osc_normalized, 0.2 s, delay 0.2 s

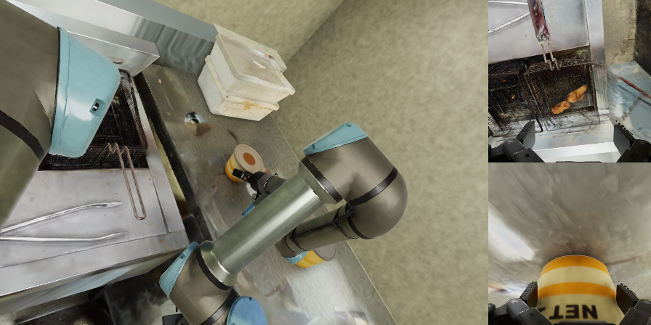R 542 -528 51, 70 -12 -71, 16 99 0, 88. L 380 311 418, 47 1 -88, -3 100 0, 88. Camera -49 207 776, 53 -61 -58, -23 -77 60

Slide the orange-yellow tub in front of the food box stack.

[0.205, -0.045, 0.000, 0.003, 0.000, -0.022, -1.00, 0.000, 0.000, 0.000, 0.000, 0.000, 0.000, -1.00]
